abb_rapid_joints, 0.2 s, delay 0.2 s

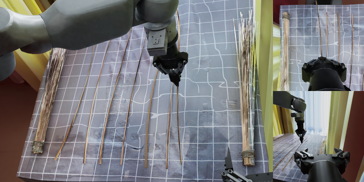R joints -132 75 35 135 9 7 -3, 300 -218 177, 96 15 -25, 16 -99 2, 102. L joints -15 -81 75 -59 4 -35 72, 524 -23 72, -10 -2 -100, -2 100 -2, 2. Camera -8 -197 869, 52 30 -80, 14 -96 -26
T_ROB_R: MoveAbsJ [-132.4,75.1,35.0,134.8,8.7,6.7,-2.6], vmax, fine, tool0;
T_ROB_R: g_MoveTo 101.8;
T_ROB_L: MoveAbsJ [-14.7,-80.7,74.8,-59.5,4.4,-34.7,71.9], vmax, fine, tool0;
T_ROB_L: g_MoveTo 2.4;

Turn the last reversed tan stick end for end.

T_ROB_L: MoveAbsJ [-16.0,-72.8,74.4,-61.5,2.6,-30.4,68.7], vmax, fine, tool0;
T_ROB_L: g_MoveTo 0.0;
